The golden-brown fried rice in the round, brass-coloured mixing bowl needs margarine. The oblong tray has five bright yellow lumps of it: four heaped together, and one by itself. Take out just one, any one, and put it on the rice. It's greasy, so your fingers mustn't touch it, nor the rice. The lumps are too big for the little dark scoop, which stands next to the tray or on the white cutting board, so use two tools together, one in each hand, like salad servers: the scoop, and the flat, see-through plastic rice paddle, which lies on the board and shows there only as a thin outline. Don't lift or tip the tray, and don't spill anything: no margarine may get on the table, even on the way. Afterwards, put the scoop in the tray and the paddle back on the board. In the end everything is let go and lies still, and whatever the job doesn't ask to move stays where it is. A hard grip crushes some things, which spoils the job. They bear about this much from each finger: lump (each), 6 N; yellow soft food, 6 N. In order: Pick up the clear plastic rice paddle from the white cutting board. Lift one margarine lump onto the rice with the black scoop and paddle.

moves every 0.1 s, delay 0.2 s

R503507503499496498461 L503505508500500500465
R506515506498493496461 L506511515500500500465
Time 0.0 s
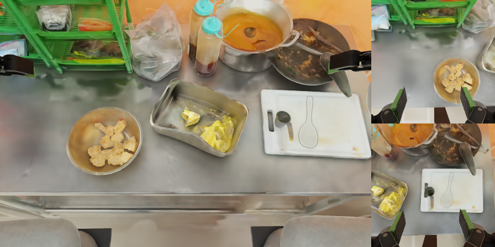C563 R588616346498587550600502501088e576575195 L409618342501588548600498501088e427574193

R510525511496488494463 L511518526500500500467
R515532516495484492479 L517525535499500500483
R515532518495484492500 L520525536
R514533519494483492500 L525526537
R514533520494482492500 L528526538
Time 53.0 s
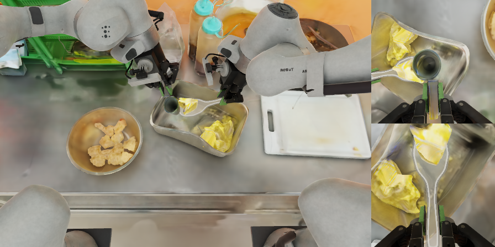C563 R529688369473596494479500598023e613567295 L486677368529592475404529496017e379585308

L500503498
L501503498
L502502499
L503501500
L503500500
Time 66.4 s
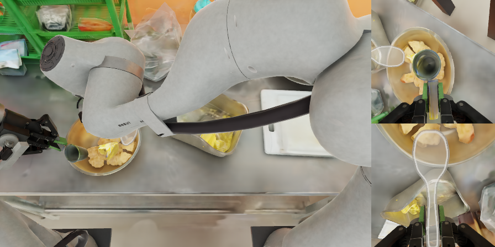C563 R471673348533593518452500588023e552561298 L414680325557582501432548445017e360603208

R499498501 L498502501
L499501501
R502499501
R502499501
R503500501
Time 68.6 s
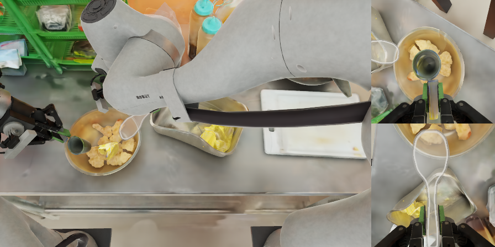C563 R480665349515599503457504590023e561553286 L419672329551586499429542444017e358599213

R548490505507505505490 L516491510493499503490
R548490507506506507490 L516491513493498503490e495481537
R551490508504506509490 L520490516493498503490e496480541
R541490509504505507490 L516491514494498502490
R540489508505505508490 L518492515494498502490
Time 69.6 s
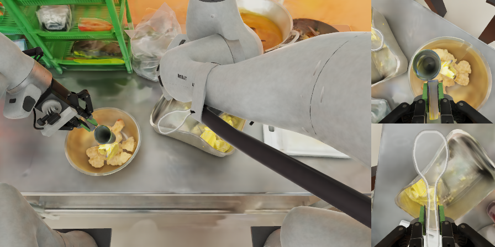C563 R513665351499600496464503593023e559548255 L437668335543589490425530441017e353590237

R543491504504505510490 L522493518494497503490
R535490505505504508490 L516494516495497503490
R536491505504505508490 L518494517495498504490
R536492504504505508490 L519495518494497504490
R542493504504505510490 L522494520494497503490
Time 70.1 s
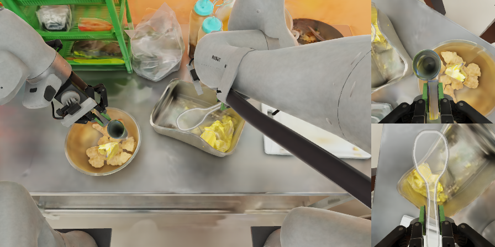C563 R528666352490599494467503595023e562548252 L447667339540591487423525441017e355583251

R534492504504504508490 L517495518495497503490
R537493504504505508490 L518497519495497503490
R538493504503505508490 L519498519494497503490
R544495505503506509490 L522498520493496503490
R536494504503505508490 L516498518494496502490
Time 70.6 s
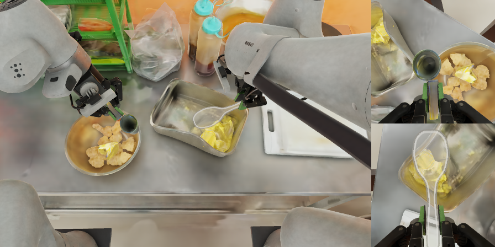C563 R540667353483598492470502595023e564547252 L454666343536592484422520440017e358578261

R537495504502505509490 L518498519495497503490
R537497504501505509490 L519498520495497503490
R542499505501505510490 L522498521494496503490
R533500506501505509490 L517499519494496503490
R534502508500505510490 L518500520494496504490
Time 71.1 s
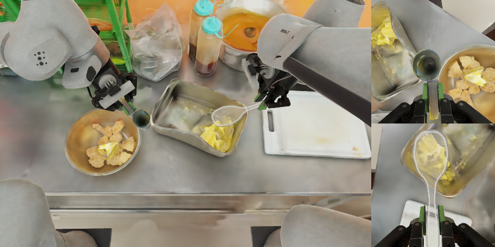C563 R555668354477597492473501596023e567547254 L463666347534592481422516440017e364574272

R535504509500505510490 L519500520494496504490
R540504510500505511490 L522501521494496504490
R532501512501505510490 L516500519495496504490
R534502513501505509490 L518501519495496504490
R536503513501505508490 L518502520495496503490
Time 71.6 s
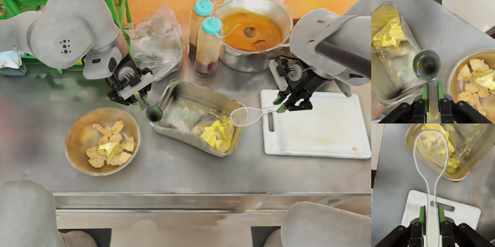C563 R569672353469595490475502597023e571547259 L472667351531592477422511439017e372572283

R541505513501504508490 L521504521495496503490
R534503512501504507490 L515503518496496503490
R537505512501503505490 L517505518496496502490
R540507512502503504490 L517507518497496502490
R545509511502502502490 L519510519497496501490
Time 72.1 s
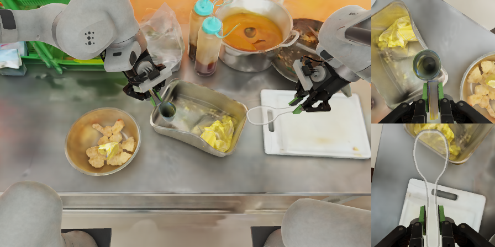C563 R582675355462592490478502598023e576547267 L480669356528593475421507439017e380571293

R538506509 L514509516497496501490
R541509509 L513512515497496501490
R543511509 L512516515497496501490
R549514509 L513520516497496502490
R542511509 L509517514497497502490
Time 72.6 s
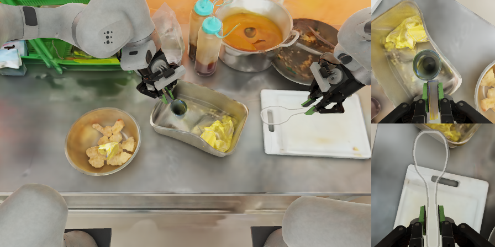C563 R594680357460591490479501598023e582549274 L488672359528593475421508439017e386572300

R543515509 L507520513497497502490
R544519509 L506523512497497502490
R548522509 L505529512497496501490
R541518509 L502525510497497501490
R540522509 L502528509497497501490e509512517
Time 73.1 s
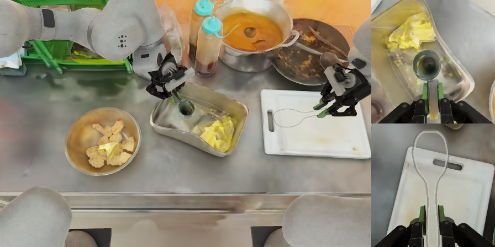C563 R606686357458590490479501598023e588551282 L494679362528593475421507438017e391573306

R538525509502501498490 L501529508497497501490e507514517
R537525509502501498490 L501530507497497501490
R533526508502501497490 L499529506497498501490
R528524507502501497490 L499526504496498500490
R523520507502501497490 L499523504496497500490
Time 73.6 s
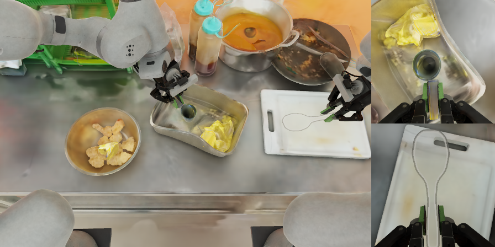C563 R616697359457590490479501598023e595556290 L495688364527593476422507438017e395575310

R520514506502501497490 L499521504496497499490
R517510506502501497490 L500521503496497499490
R516507506503502497490 L500520502495497499490
R515506505503502497490 L500521501495497499490
R515504505503502497490 L500519501495497499490
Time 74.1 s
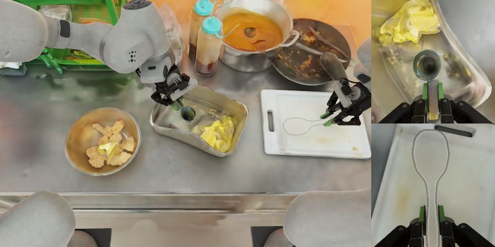C563 R618704359457590489479502598023e599560295 L495692365526594477422507438017e396576311

R514504505503502497490 L500519502495497499490
R514505506503502497490 L500519502495497499490
R514504506503502497490 L500518502495497499490
R513503506503502497490 L500517502495497499490
R513501506503502497490 L500515502496497500490
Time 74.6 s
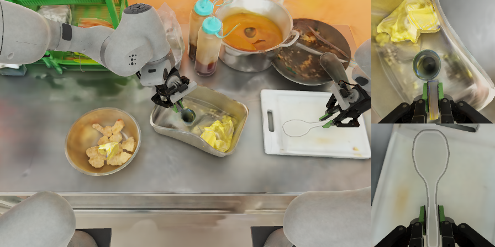C563 R619706359458590489479502598023e600561296 L495695365527593476422507438017e396578313

R513499507503502498490 L500514502496497500490
R513497507503502498490 L500512501496497500490
R513497507503502498490 L500512501495497500490
R511497505503502498490 L499512501495497500490
R507498503 L500511501496498500490
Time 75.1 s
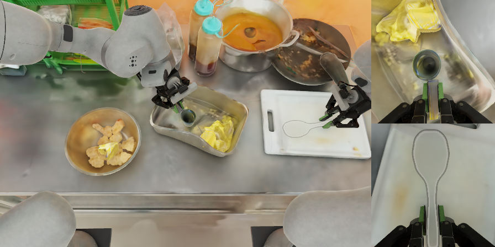C563 R620707359458590489479502598023e601562297 L495696365527593477422507438017e396579313

R503499501 L500508500496499499490
L500504499
R498499501
R498499500 L499498500
R498499500 L498497500
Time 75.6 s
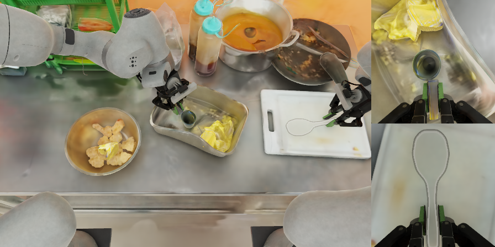C563 R623707361460591492480500598023e601562297 L495699365529592473424505436017e395583316

R498499500 L498496499
R498499499 L498497499
R498499499 L498497499
R498499499 L498497499
R498499499 L497498499
R498499499 L496498499
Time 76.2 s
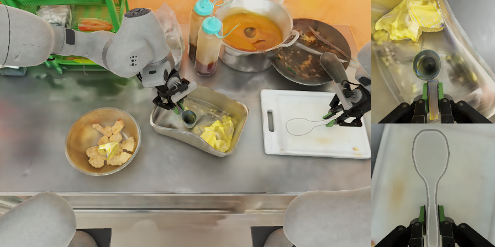C563 R622707361459591492480500598023e601562297 L496699365529592473424505436017e395584316

R498499499 L496499499
L496499499
L496499499
L497500499
L498500498
L499501497
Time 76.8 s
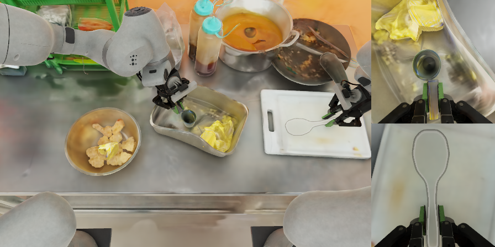C563 R622707361459591492480500598023e601562297 L495699366528592473423505436017e395583316

L499501498
hold
hold
hold
hold
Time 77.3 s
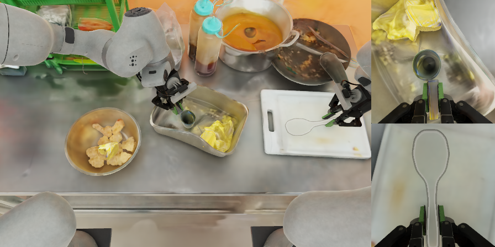C563 R622707361460591492480500598023e601562297 L495699365527592473423504436017e395582316

L502500500
L503500500
L503500500
R500501501500500500522 L503500500500500500523
R500501501500500500522 L502500500500500500523
R501501500500500500522 L502500500500500500523
R501501500500500500513 L502500500500500500513
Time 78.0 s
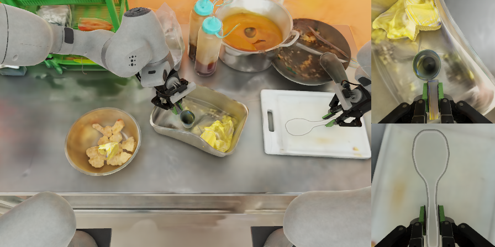C563 R622707360460591492480500598027e601561297 L494699365527592473423504436021e395582316

L502500500
L502500500
hold
hold
hold
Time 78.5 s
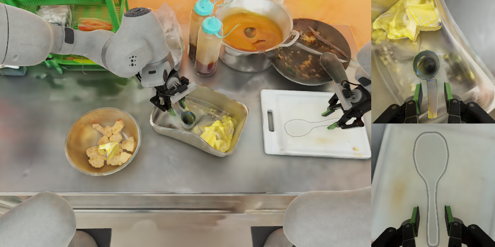C563 R622707360460591492480500598045e601561297 L495699365528592473423505436040e395582316

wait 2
R500496500 L500496501
R500493500 L500492501
R500482498 L500481501
R500471497 L499471502
R499452494 L496454502
R498437490 L492441502
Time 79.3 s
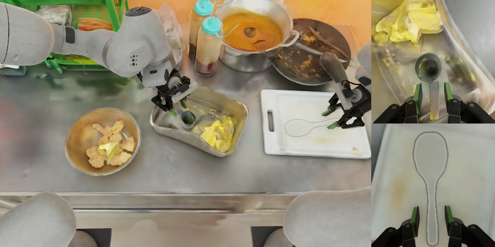C563 R622706361460591493480499598045e600561295 L496697365529592473423505436040e395581315

R498429486 L490435502
R499428483497501499500 L489435502
R499442482496501499500 L489448502
R500456482496501498500 L490460502e500480479
R501475484495501498500 L491476502e501487486
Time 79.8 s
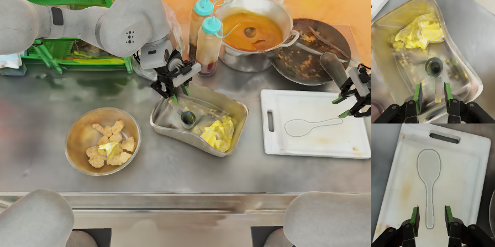C563 R622685361458591495480496598045e594554286 L497677365529592473424505436040e394574308

R502489485495501499500 L491487502
R503497487494501499500 L491492503
R504499488494501499500 L491494503
R504499489495501499500 L492494503
R505498490495501499500 L492494503
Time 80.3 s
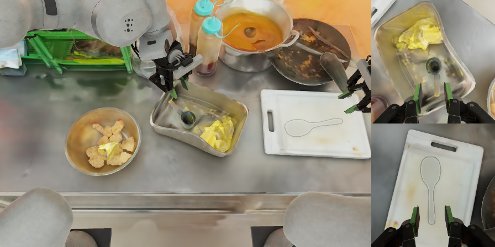C563 R621677360459591496480495598045e590551280 L497670364528593474424504435040e395570304

R504498492496500499500 L493494503
R503497496 L495495503
R501497500 L498497502
R500497502
R499497502
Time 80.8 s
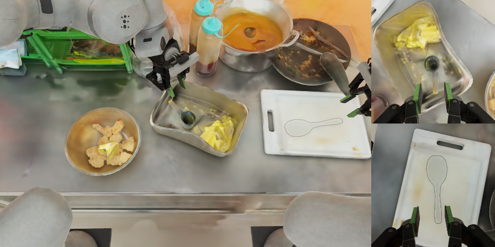C563 R622677356460591492480500598045e591551280 L495669365528592473423504436040e394570304

R500498501
hold
hold
hold
hold
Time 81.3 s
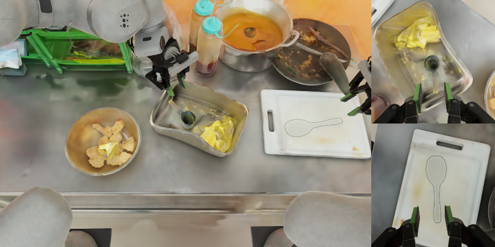C563 R622677357460591492480500598045e590551279 L495669365528592473423504436040e394570304

hold
hold
hold
hold
hold
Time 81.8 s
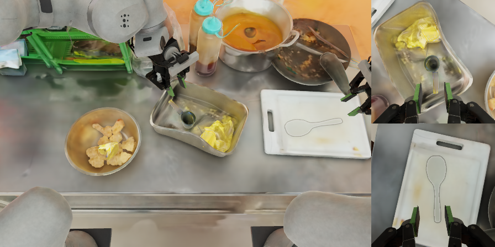C563 R622677357460591492480500598045e590551279 L495669365528592473423504436040e394570304

hold
hold
hold
hold
hold
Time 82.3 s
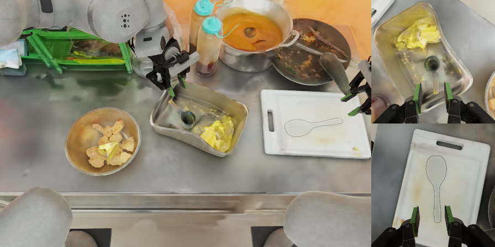C563 R622677357460591492480500598045e590551279 L495669365528592473423504436040e394570304

done
